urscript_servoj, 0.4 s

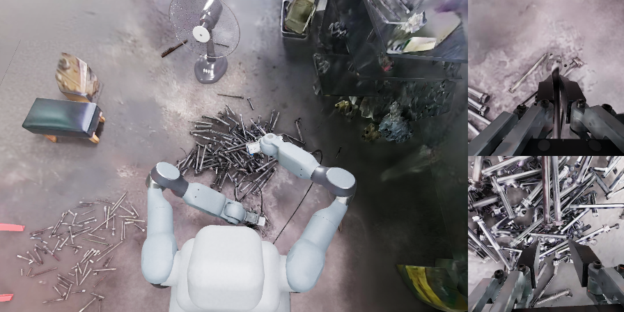R joints 17 57 -75 78 7 -25 -41, 628 -113 258, 39 15 -91, 86 29 42, 35. L joints -8 -74 94 -108 -60 34 -10, 210 -143 174, -2 -47 -88, -98 19 -8, 8. Camera 56 -19 1564, 36 2 -93, 4 -100 -1
servoj([0.2969, 0.9986, -1.3021, 1.3540, 0.1158, -0.4421, -0.7085]) # right
rq_move(168) # right
servoj([-0.1327, -1.2967, 1.6479, -1.8794, -1.0437, 0.5913, -0.1732]) # left
rq_move(234) # left

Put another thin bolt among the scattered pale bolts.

servoj([0.2966, 0.9958, -1.3042, 1.3532, 0.1173, -0.4400, -0.7138]) # right
rq_move(164) # right
servoj([-0.2071, -1.3036, 1.6962, -1.9198, -1.1012, 0.5515, -0.1985]) # left
rq_move(255) # left
